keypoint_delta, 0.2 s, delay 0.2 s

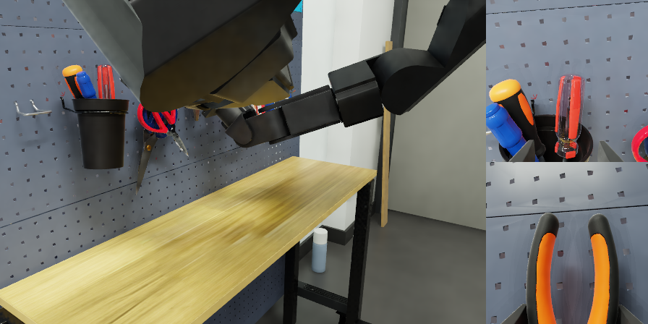R -98 51 867, -67 -67 31, 42 0 91, 50. L -158 39 595, -82 -2 57, 57 8 82, 37. Camera 348, 0 28 96, 100 0 0

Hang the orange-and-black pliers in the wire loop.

R500500500487500472513500527 L500500500503500504497500496
